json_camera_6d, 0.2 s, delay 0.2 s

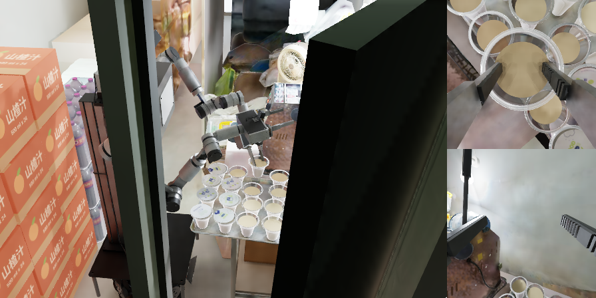R 236 -125 1594, 95 -28 14, 28 55 -79, 92. L 159 55 1904, 29 92 27, -71 39 -58, 50. Camera 1277, 0 -83 -56
{"right": {"position": [0.236, -0.125, 1.594], "rotation": [-0.148, -0.787, -0.599, 0.276, 0.549, -0.789], "gripper": 0.092}, "left": {"position": [0.159, 0.055, 1.904], "rotation": [0.639, 0.025, -0.769, -0.714, 0.392, -0.580], "gripper": 0.050}}

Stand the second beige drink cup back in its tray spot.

{"right": {"position": [0.235, -0.125, 1.594], "rotation": [-0.148, -0.787, -0.599, 0.276, 0.549, -0.789], "gripper": 0.092}, "left": {"position": [0.162, 0.111, 1.935], "rotation": [0.635, 0.025, -0.772, -0.717, 0.392, -0.577], "gripper": 0.053}}
